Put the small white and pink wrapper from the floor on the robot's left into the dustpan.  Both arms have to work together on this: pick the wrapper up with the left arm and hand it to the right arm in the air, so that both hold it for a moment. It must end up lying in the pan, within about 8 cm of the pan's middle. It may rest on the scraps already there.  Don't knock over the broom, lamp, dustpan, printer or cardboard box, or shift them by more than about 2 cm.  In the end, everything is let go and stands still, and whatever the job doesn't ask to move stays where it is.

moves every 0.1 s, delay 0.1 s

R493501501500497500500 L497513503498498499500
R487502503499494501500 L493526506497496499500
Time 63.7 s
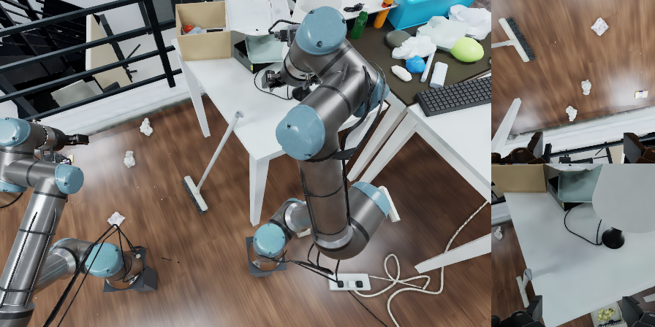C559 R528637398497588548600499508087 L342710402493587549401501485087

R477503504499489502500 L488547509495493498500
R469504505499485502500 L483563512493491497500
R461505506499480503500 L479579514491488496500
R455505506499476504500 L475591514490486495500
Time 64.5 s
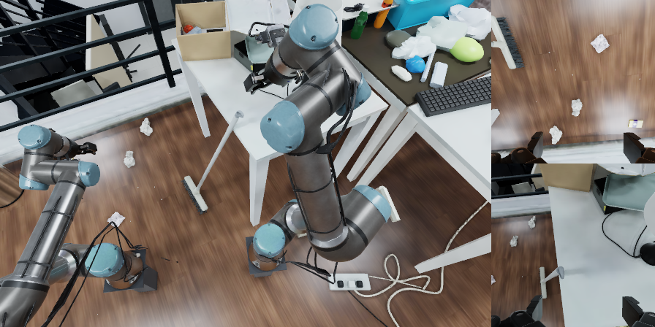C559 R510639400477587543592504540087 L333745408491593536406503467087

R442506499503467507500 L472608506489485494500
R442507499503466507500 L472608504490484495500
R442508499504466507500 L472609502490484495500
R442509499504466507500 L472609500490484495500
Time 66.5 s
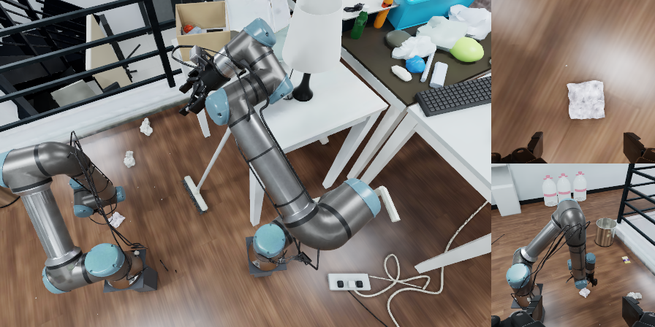C559 R449654398424564487484502599087 L305870402499600501444500417087

R486504498501490505500 L494539492499495499500
R491503498501494504500 L496525495500497499500
R495502499500497502500 L498514497
R497501500 L499507499
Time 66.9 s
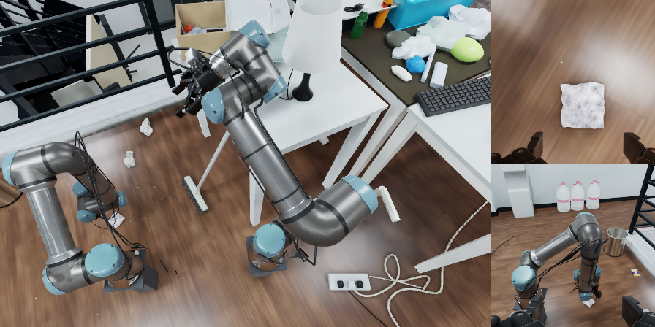C559 R445654397423561481477500597087 L303879400500600500447500415087

L500503500
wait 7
L505511495
L509521490
L512536487
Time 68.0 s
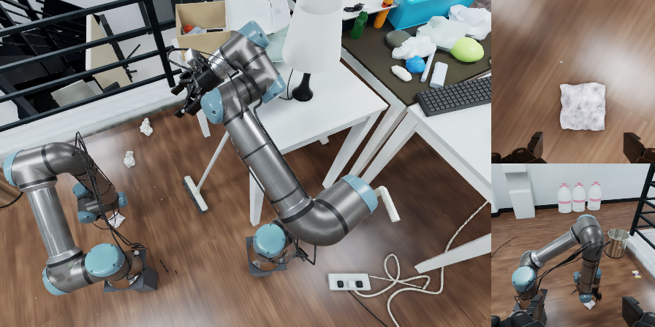C559 R445655398423561481476501597087 L304881400500600501447501415087

L514549486
L511551489
L508549493
L504541496
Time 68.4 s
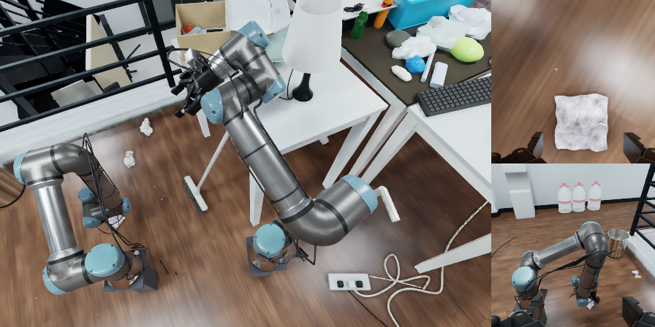C559 R445655398423561481476501597087 L306890397500600500447501415087

L502534498
L501526499
L501519499
L501512500499500500460
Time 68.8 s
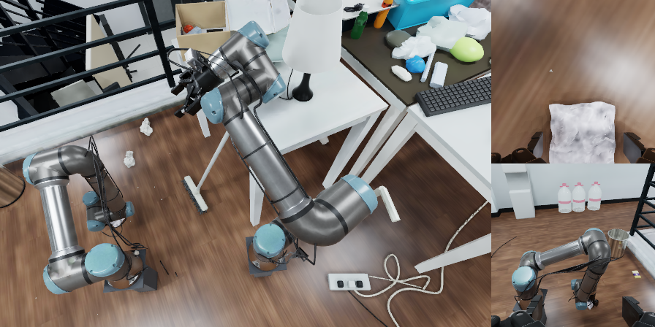C559 R445655398423561481476501597087 L307899396500600500447501415087

L501507500499500500460
L501504500500500500460
L500502500
L500501500500500500460
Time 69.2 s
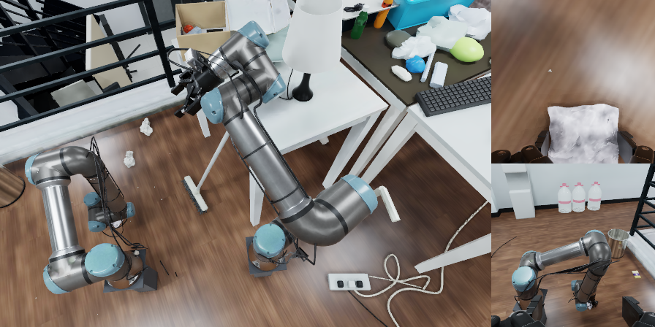C559 R445655398423561481476501597087 L307901396500600500447500415075

L500501500500500501460
L500500500500500500460
L500500500500500500460
hold
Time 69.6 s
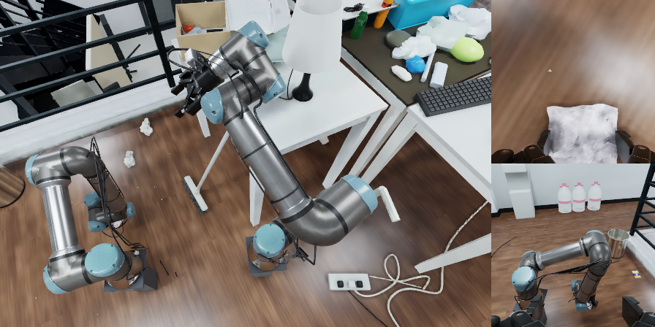C559 R445655398423561481476501597087 L307902396500600500447500415073

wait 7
L500488499501502501490
L500477499502503502490
L500457500504506503490
L500440502506508504490
L502421506510512506490
L504407508513514508490
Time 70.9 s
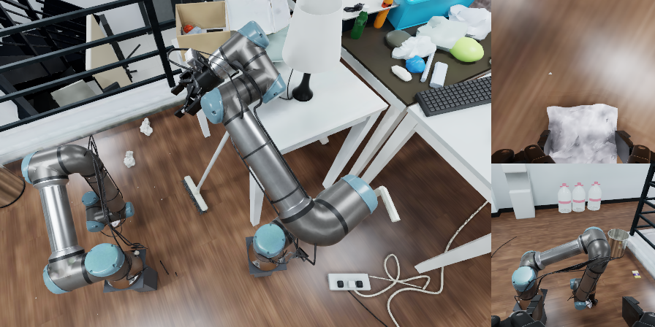C559 R445655398423561481476501597087 L307893396499600503444502417073

L508397514517517509490
L511391518520519511490
L515388523523520512490
L518387527525521513490
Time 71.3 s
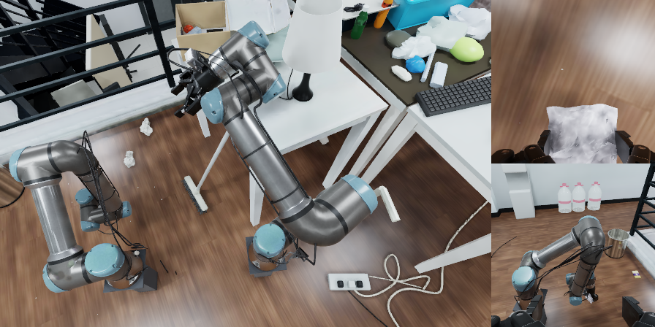C559 R445655398423561481476501597087 L309867400492598519431508428073

L521387531528521513490
L524388534529521514490
L527389537530521514490
L529389538531521514490
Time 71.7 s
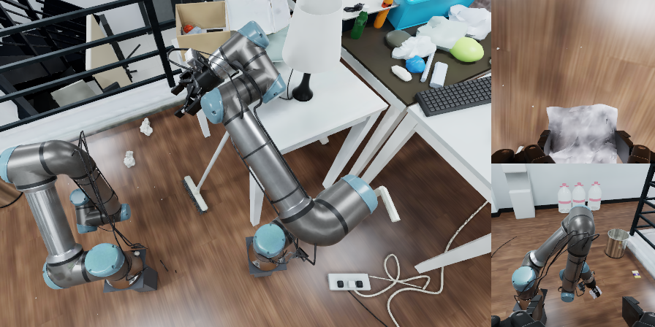C559 R445655398423561481476501597087 L314843407488591539420515442073

L532390539532521515490
L534390540532521515490
L537391539533521515490
L540392538533521515490
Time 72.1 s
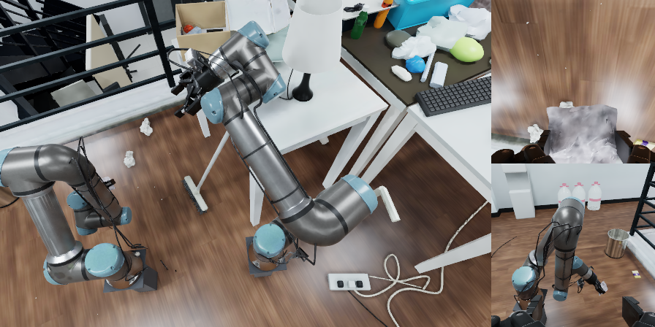C559 R445655398423561481476501597087 L322814418488574566408517464073

L543392537534521515490
L545392535534520516490
L548393532534519516490
L550393530535519516490
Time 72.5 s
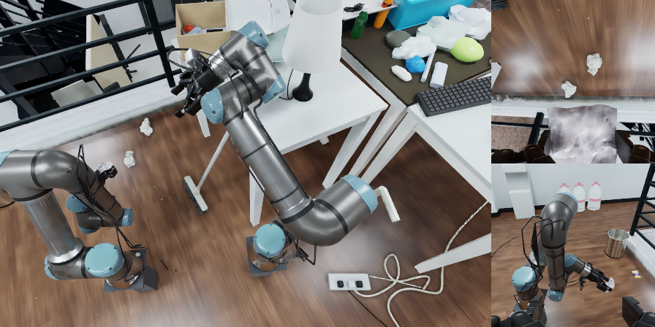C559 R445655398423561481476501597087 L331791426492554584403513482073

L553393525535518516490
L555393522536518516490
L557394517536517515490
L559394512537517515490
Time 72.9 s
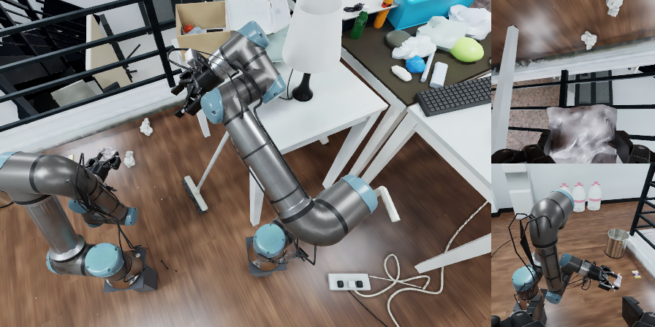C559 R445655398423561481476501597087 L345763433502524597400501502073

L561395506538516515490
L563396501539515515490
L566398495540514515490
L568399490540513514490
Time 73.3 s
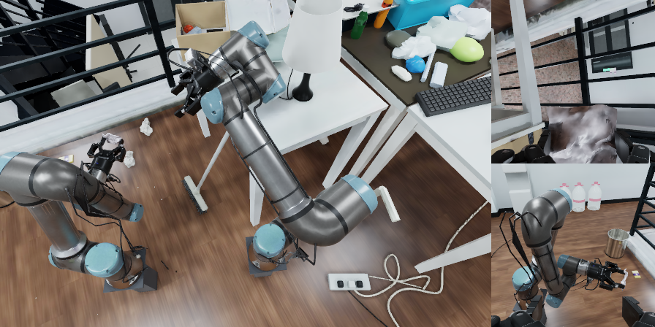C559 R445655398423561481476500597087 L360738435515494599402486514073

L571402484541512514490
L572404480541511513490
L574407475542510512490
L576409471542510512490
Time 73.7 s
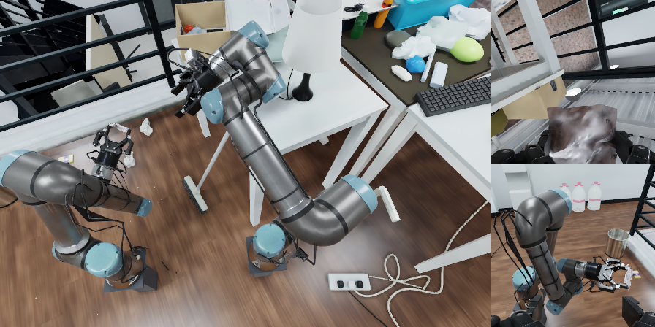C559 R445655398423561481476500597087 L377715432527464589406469516073

L577413466542509511490
L579416462542508510490
L580419457542507509490
L581422454542506508490
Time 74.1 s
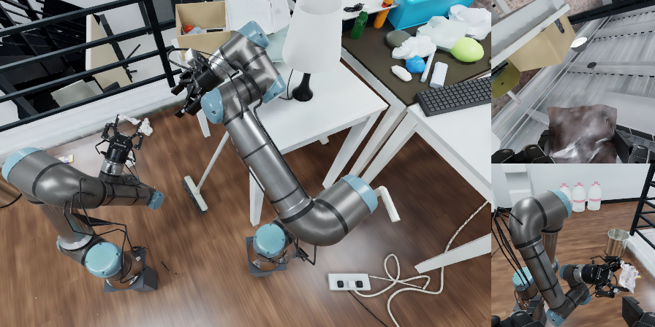C559 R445655398423561481476500597087 L396694424538439570411456510072

L581425450542504506490
L581428448542503505490
L577434447540502504490
L574439448537502503490
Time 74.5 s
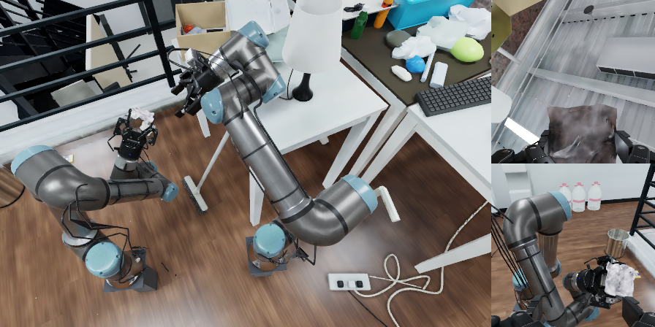C559 R445655398423561481476500597087 L413678414544423547413450499072

L565448452533501502490
L558455456529501501490
L547464463523500500490
L539471469519500500490
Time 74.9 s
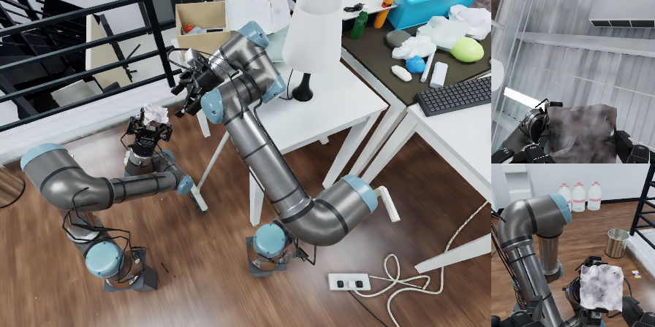C559 R445655398423561481476500597087 L430665402546414523414450485072

L526481479513500499490
L517488487508500500490
L509494493504500500490
L505497496
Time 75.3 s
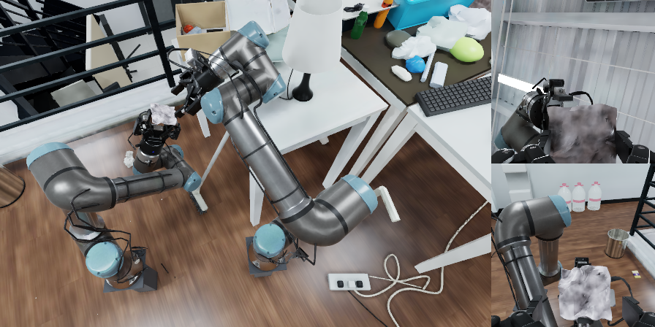C559 R445655398423561481476500597087 L437659396545412512414453479072

L502499498
hold
hold
hold
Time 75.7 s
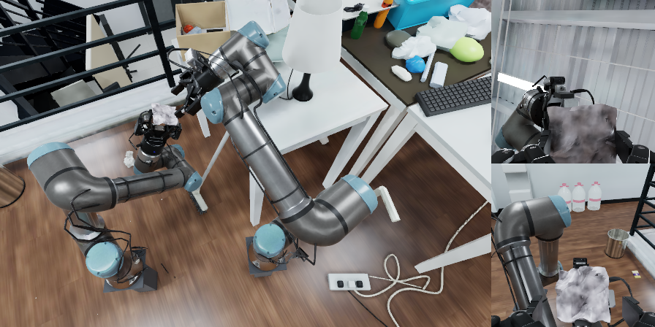C559 R445655398423561481476500597087 L438659396546412512414453479072

R492503499
R484505498
R473511497
R465516495
R462520494
R462523493
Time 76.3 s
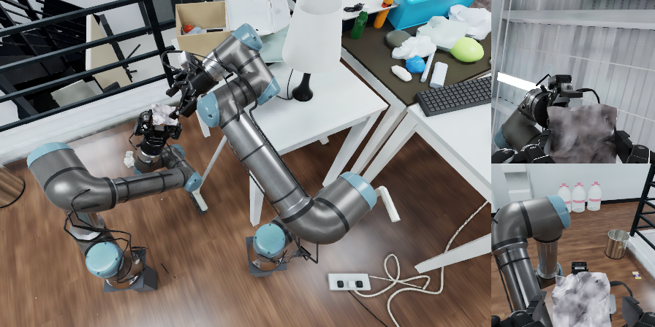C559 R440657397423560481476500597087 L438659396546412512414453479072

R466523493
R470522493
R477518494
R482514495
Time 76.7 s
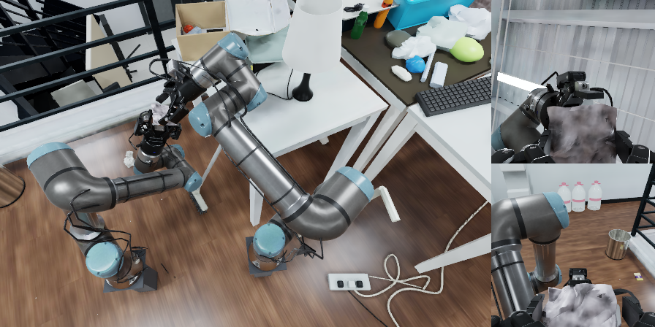C559 R431662395423561481476500597087 L438659396546412512414453479072

R489509497500500500460
R493505498500500500460
R497503499500500500460
R498502499
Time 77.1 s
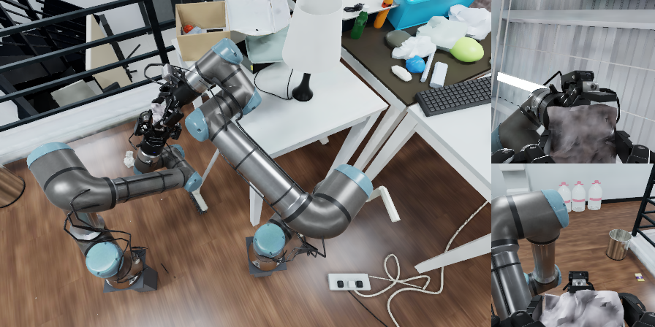C559 R428664394423560481476500597080 L437659396545412512414453479072

R499502500500500500460
R499502500500500500460
R500502500500500500460
hold
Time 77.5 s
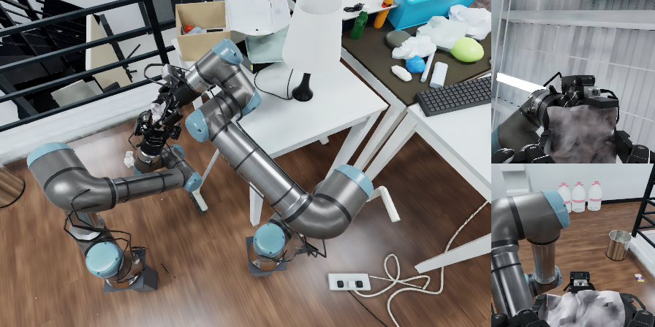C559 R428664394422560481476500597079 L437659396545412512414453479072

hold
hold
R499502500
R499502500
R499502500
hold
R499502500
R499502500
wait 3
L501500500500500500515
L501500500500500500515
L501500500500500500515
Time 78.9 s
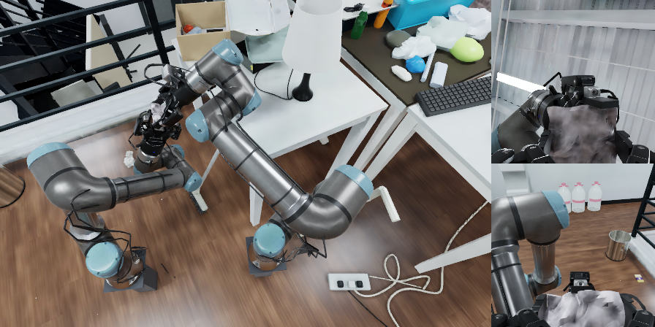C559 R428664394422560481476500597079 L437659396545412512414453479072

L501500500500500500515
L502500500500500500515
hold
hold
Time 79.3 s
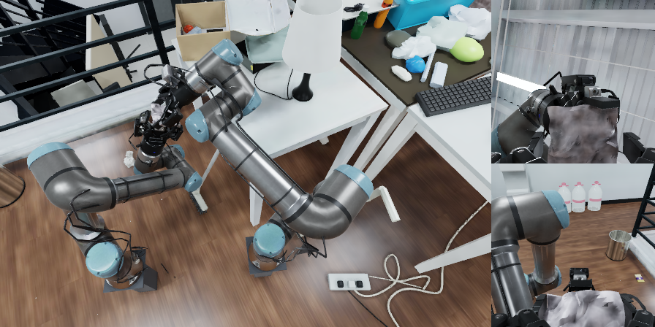C559 R428665394423560481476500597079 L438659396545412512414453479087

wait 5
L493513499
L486526497
R508499503500502499490 L479539495
R516498505500504499490 L475547494
R531496511500508498490 L476545493
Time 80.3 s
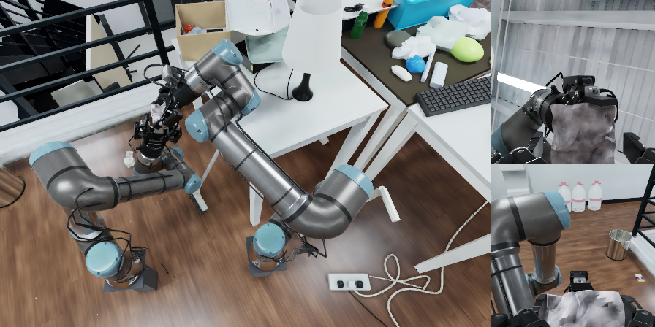C559 R428665395423561481477501597079 L435665395545412512414453479087

R544493515500511498490 L478541494
R561489521499516498490 L485529495
R574486525499520498490 L490519496
R586482528498525498490 L494511498
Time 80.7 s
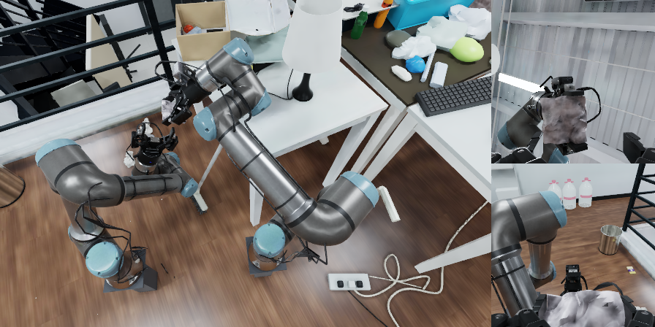C559 R439663399422562489487501599079 L430674394545412512414453479087

R595478530497528499490 L497506498
R601478528496531498490 L498503499
R605479526495534498490 L499502499
R608486520493536496490
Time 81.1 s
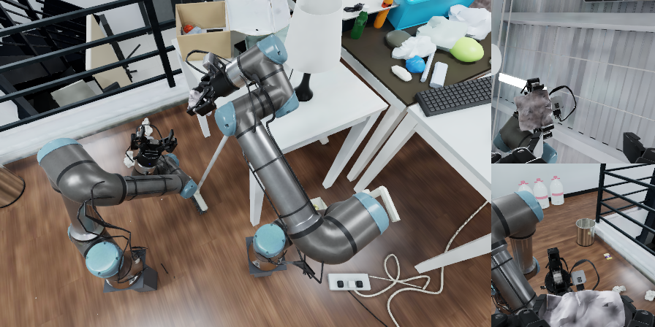C559 R462658406423563506511504599079 L429676394545412512414453479087

R610492514491538495490
R611503506488540493490
R611511500486541492490
R609522492483543491490
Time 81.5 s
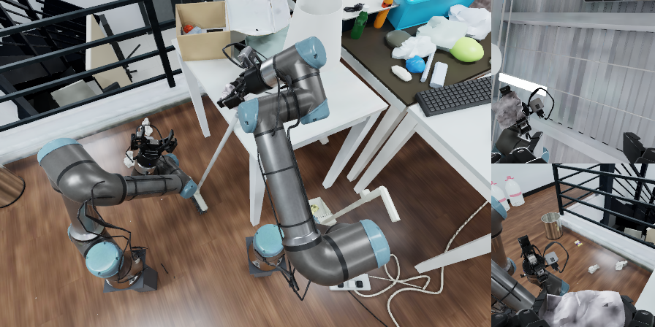C559 R488657410431568524542511590079 L429676394545412512414453479087

R606531487481545490490
R600538483479546489490
R595543482478547488490
R591546481478548487490
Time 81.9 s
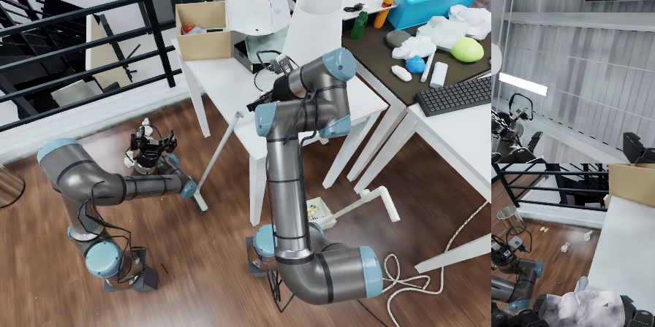C559 R510664407445576534569518570079 L429676394545412512414453479087

R587547481478548487490
R586547477479549487490
R586546473479549487490
R586544465478549488490
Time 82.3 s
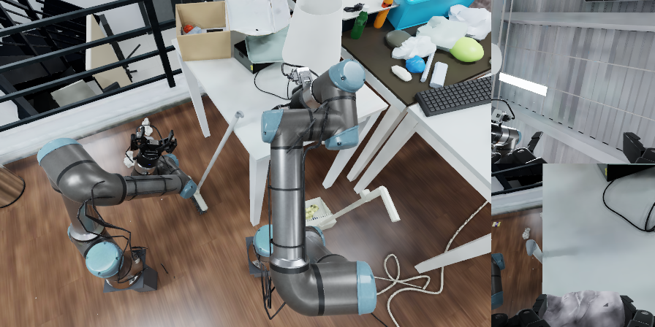C559 R532675403469588536592519534079 L429676394545412512414453479087

R587543458477548489490
R584540452477546490490
R580537447477544491490
R572533449479540492490
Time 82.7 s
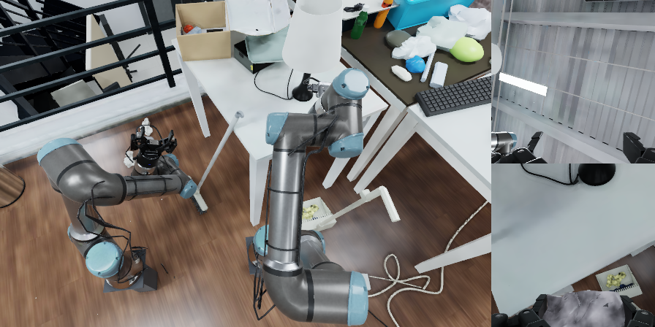C559 R555687392493596525599511487079 L429676394545412512414453479087

R564529452480536493490
R553523459484530495490
R545519466486525496490
R531513476491517497490
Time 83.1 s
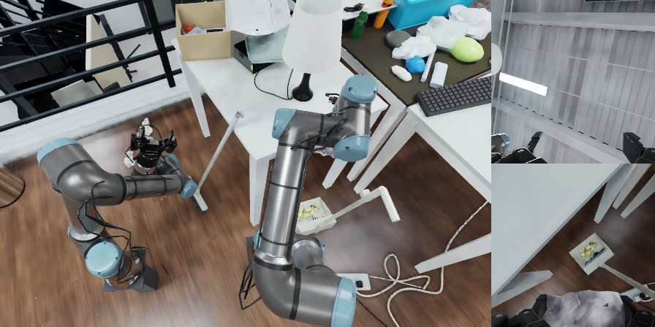C559 R569693381503599510591502458079 L429676394545412512414453479087

R520508485494511498490
R511505491497506499490
R505502495498503499490
R502501497
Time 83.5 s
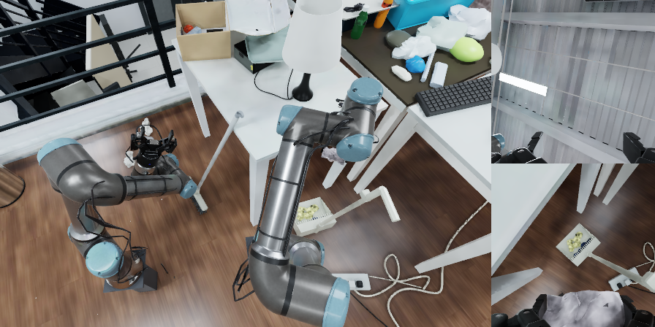C559 R574695378505600506587498451079 L429676394545412512414453479087

R501501498
hold
hold
hold
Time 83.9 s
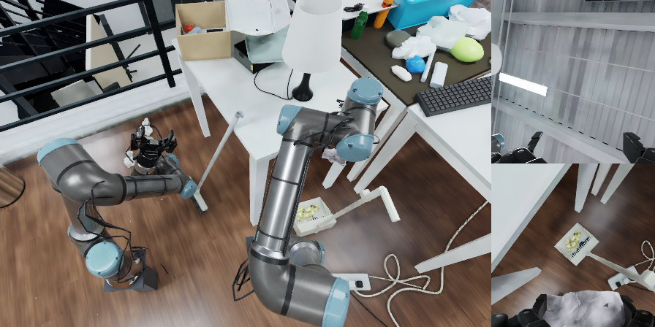C559 R574695378506600505586498450079 L429676394545412512414453479087

R504512503501499500490
R508524506503498500490
R514543511505496500490
R519558515507495500490
R523575520510493499490
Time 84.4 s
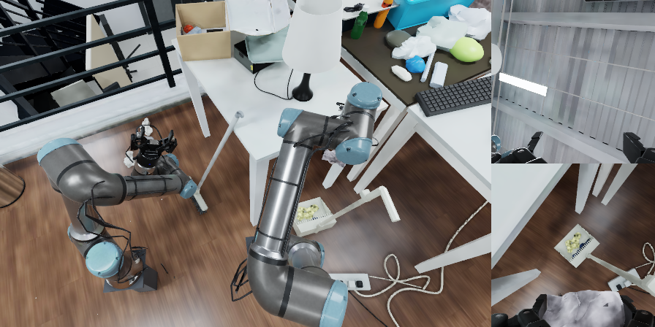C559 R576701379506600507587498451079 L429676394545412512414453479087

R526588522512492499490
R526597525513492498490
R526602526514492498490
R523605528515492497490
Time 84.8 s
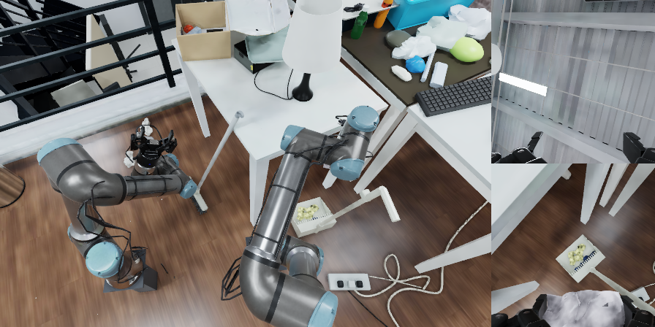C559 R583723385506598517590502457079 L429676394545412512414453479087

R519606528516491497490
R514607530517491497490
R509607531518491496490
R503607533518490495490
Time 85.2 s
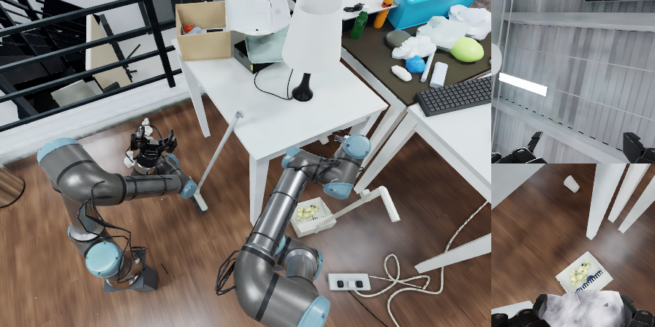C559 R588749393507595530593505464079 L429676394545412512414453479087

R497606534518490494490
R490601534518489494490
R483596535517489494490
R478585533515488494490
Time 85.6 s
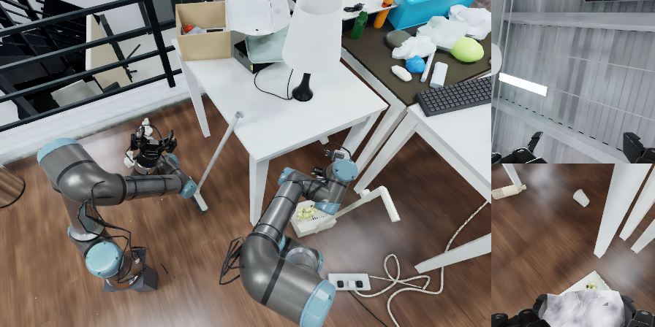C559 R588772401508590543596505472079 L429676394545412512414453479087

R475575531513488494490
R474564527511488493490
R474556524510489492490
R479550517508490493490
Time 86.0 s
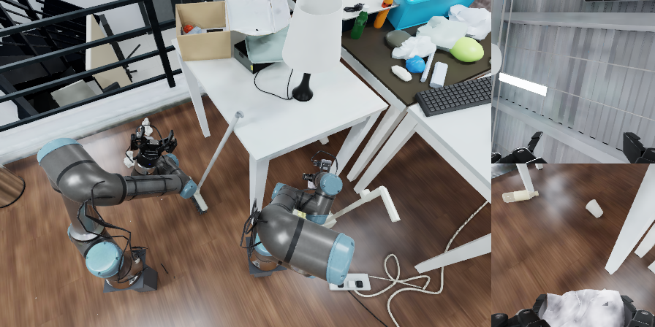C559 R582793410508583555599502483079 L429676394545412512414453479087

R484547511507490495490
R491545503506491498490
R497545497505492500490
R502544493505493502490
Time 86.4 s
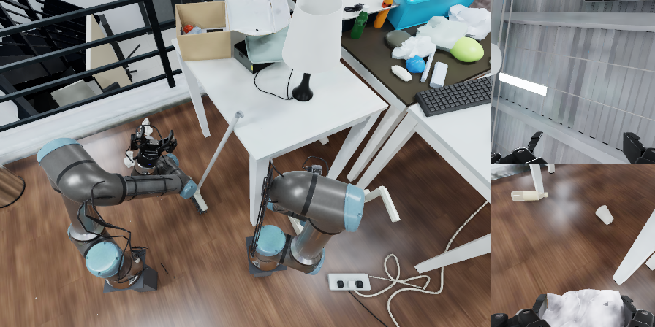C559 R578803412507580559599499490079 L429676394545412512414453479087

R506544490506494503490
R508543491506495503490
R509541493507495503490
R510538496507496503490
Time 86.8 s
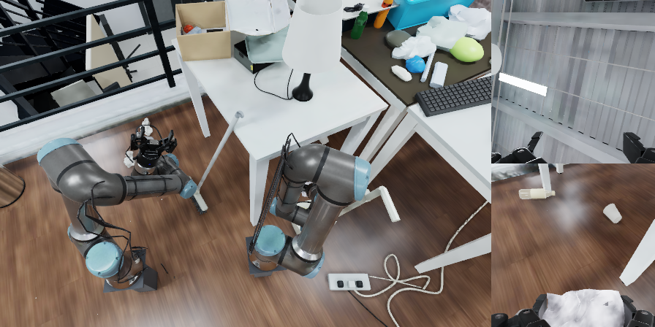C559 R579815410502577563600502496079 L429676394545412512414453479087

R509536498507497502490
R509534500507497501490
R508532502506498500490
R507532503506498500490
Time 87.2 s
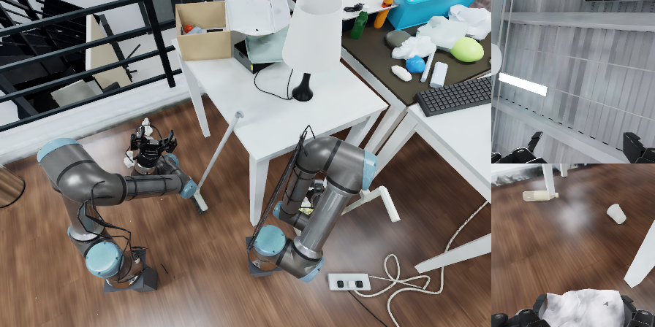C559 R582824410499574568600503498079 L429676394545412512414453479087

R507531504506498499490
R506531505506498499490
R506531505505498499490
R505532505505498498490
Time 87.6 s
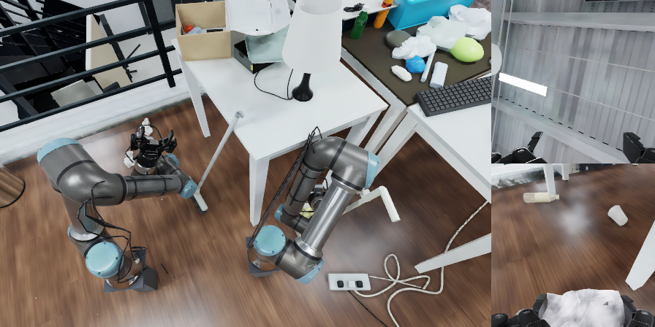C559 R583831411498571571600503500079 L429676394545412512414453479087

R504533505505499498490
R503535504504499498490
R502536504504499498490
R501539504504499497490
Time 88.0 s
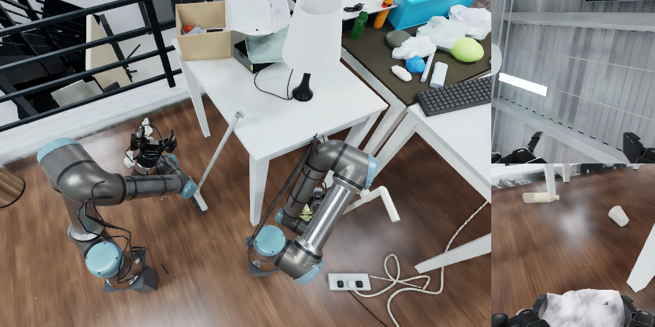C559 R584839412498568573600501501079 L429676394545412512414453479087

R500541503504498497490
R499546503503498496490
R498550503502498496490
R497563503499499495490
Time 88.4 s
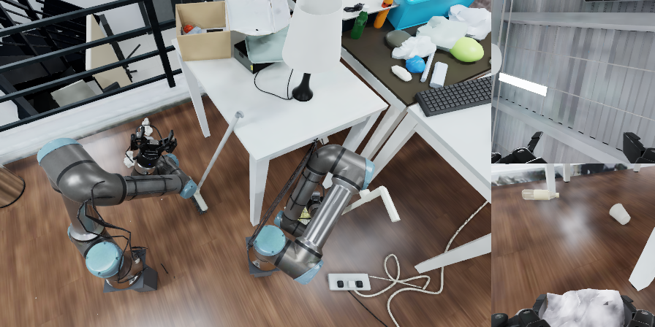C559 R584848412499566575600499502079 L429676394545412512414453479087

R497576504496499494490
R502588506486500492490
R507598508478500490490
R513591507472501490490
